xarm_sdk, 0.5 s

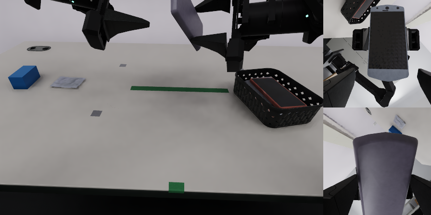R 327 -55 202, 29 94 -17, -72 10 -68, 69. L 294 45 245, -2 -98 -18, 71 -14 69, 79. Camera -100 10 302, 81 1 -59, 2 -100 1
right.set_servo_cartesian([326.5, -55.2, 202.4, -103.7, 45.4, -27.1])
right.set_gripper_position(737)
left.set_servo_cartesian([294.2, 44.6, 245.0, 104.8, 44.8, 9.4])
left.set_gripper_position(837)

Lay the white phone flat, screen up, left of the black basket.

right.set_servo_cartesian([326.5, -55.0, 203.1, -103.6, 45.3, -27.0])
right.set_gripper_position(618)
left.set_servo_cartesian([290.5, 34.0, 249.3, 102.2, 45.8, 8.6])
left.set_gripper_position(850)
